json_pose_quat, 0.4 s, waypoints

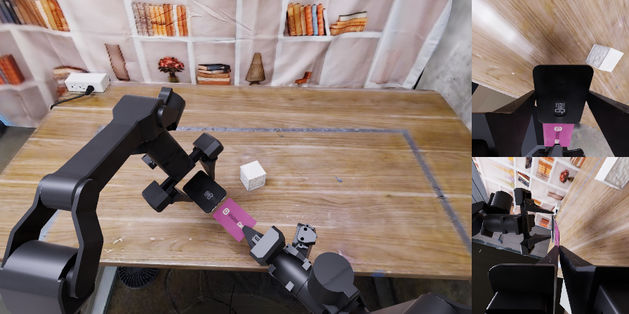R 324 8 127, 71 70 -6, 19 -28 -94, 0. L 427 115 130, 7 -38 -92, 67 -67 33, 60. Camera 50 28 644, 68 1 -73, 2 -100 0
{"right": {"position": [0.324, 0.008, 0.127], "rotation": [0.578, -0.709, 0.166, -0.368], "gripper": 0.000}, "left": {"position": [0.427, 0.115, 0.130], "rotation": [0.194, 0.913, 0.357, -0.037], "gripper": 0.060}}

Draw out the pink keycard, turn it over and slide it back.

{"right": {"position": [0.322, 0.006, 0.127], "rotation": [0.491, -0.727, 0.028, -0.479]}, "left": {"position": [0.427, 0.114, 0.130], "rotation": [0.194, 0.913, 0.357, -0.036], "gripper": 0.020}}
